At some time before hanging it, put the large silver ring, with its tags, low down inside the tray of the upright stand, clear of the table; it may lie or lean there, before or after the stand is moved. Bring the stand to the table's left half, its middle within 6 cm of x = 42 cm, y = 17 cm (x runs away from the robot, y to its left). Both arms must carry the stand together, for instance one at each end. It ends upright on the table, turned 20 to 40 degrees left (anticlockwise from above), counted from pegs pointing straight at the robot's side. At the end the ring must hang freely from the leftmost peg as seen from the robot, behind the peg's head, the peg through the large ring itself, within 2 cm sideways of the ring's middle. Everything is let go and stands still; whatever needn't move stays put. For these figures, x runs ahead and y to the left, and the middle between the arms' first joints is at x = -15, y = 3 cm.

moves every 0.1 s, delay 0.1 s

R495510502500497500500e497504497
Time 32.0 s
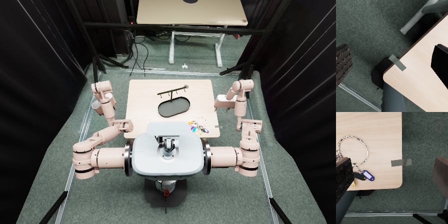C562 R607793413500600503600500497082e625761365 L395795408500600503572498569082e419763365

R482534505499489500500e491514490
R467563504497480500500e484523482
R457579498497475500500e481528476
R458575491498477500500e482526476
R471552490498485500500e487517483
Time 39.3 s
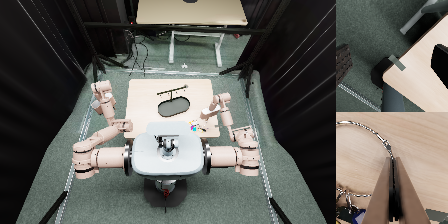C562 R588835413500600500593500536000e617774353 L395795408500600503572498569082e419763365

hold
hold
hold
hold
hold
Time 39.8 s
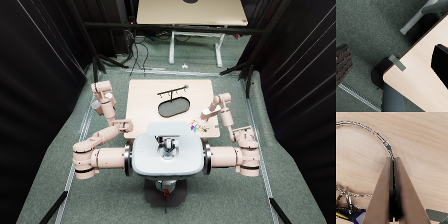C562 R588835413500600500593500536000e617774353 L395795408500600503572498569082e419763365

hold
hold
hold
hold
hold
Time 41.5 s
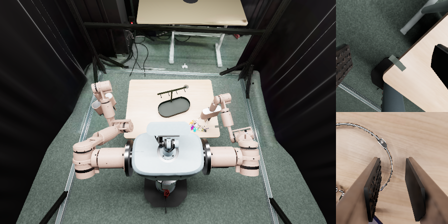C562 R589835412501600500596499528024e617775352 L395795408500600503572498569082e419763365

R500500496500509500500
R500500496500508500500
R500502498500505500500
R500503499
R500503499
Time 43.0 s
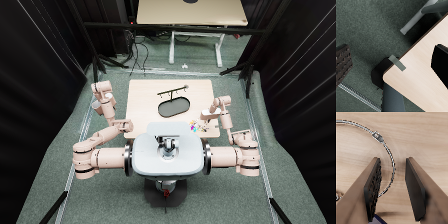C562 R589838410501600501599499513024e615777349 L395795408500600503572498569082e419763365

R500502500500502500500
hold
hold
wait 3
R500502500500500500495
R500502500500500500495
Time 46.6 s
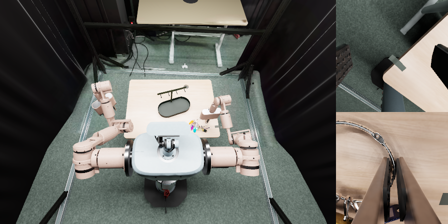C562 R588836409500600500599500511005e614777349 L395795408500600503572498569082e419763365

hold
hold
hold
hold
hold
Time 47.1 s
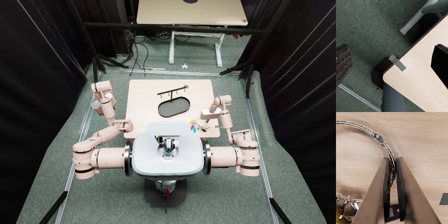C562 R588836409500600500599500511005e614777349 L395795408500600503572498569082e419763365

hold
hold
hold
hold
hold
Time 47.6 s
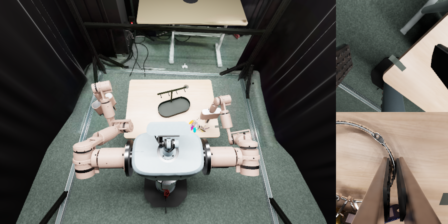C562 R588836409500600500599500511005e614777349 L395795408500600503572498569082e419763365

hold
hold
hold
hold
hold
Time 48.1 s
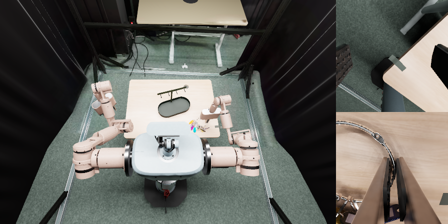C562 R588836409500600500599500511005e614777349 L395795408500600503572498569082e419763365

hold
hold
hold
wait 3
R486488506501503502500e493497507
R456462519504509507500e479489522
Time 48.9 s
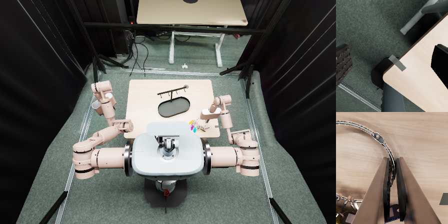C562 R588835409500600500600500510005e613776350 L395795408500600503572498569082e419763365

R434440527506512510500e468481533
R443446522505509509500e472482529
R472473510502503504500e486490514
R493494502
hold
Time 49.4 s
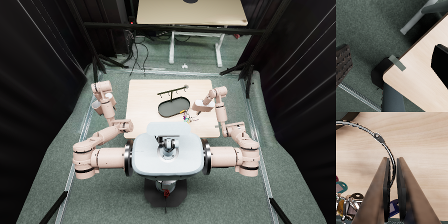C562 R566815418488599507599512496005e604771360 L395795408500600503572498569082e419763365

hold
hold
hold
hold
hold
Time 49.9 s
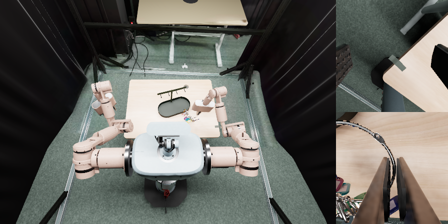C562 R566815418488599507599512496005e604771360 L395795408500600503572498569082e419763365

hold
hold
hold
hold
hold
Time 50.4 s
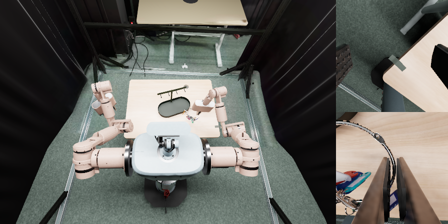C562 R566815418489599507599512496005e604771360 L395795408500600503572498569082e419763365

hold
hold
hold
hold
R492501504502502502500e497501499
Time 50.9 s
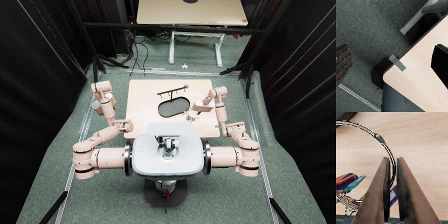C562 R566815418489599507599512496005e602771360 L395795408500600503572498569082e419763365

R470503514505508506500e486504496
R445504525508515511500e473507493
R427501530509518516500e464508490
R423496528508519518500e463507488
R433492522507516516500e468505489
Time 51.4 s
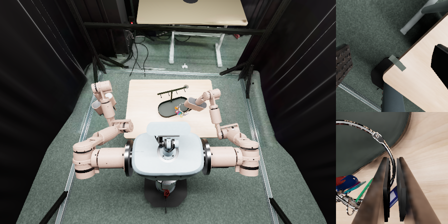C562 R544816429475594522592531475005e594773357 L395795408500600503572498569082e419763365

R455492513505510511500e479503492
R481497504502504505500e490501496
R496500500
hold
hold
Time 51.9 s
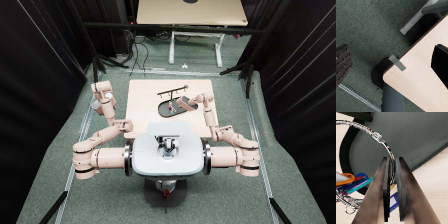C562 R529814432466589530583543465005e586775354 L395795408500600503572498569082e419763365

hold
hold
hold
hold
hold
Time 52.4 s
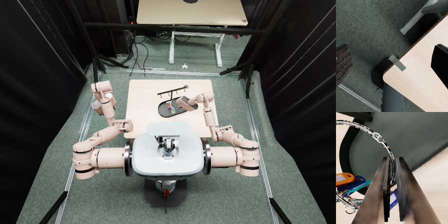C562 R529814433466589530583543465005e586774354 L395795408500600503572498569082e419763365

R497505502498500500500
R495510503496499499500
R494512503496499499500
R493512503497500500500
R493512503497500500500
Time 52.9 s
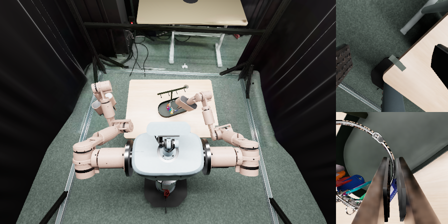C562 R527819433467591526584541464005e584773356 L395795408500600503572498569082e419763365

R493512503496499499500
R494511503496499499500
R495509503497500500500
R498509501497500500500
R500509500497499499500
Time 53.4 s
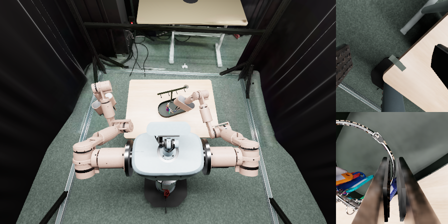C562 R524825434468593520585538462005e581770358 L395795408500600503572498569082e419763365

R501509501497499499500
R501508501497500499500
R501507500497500499500e504494507
R501506500e505495507
R502505501498499499500
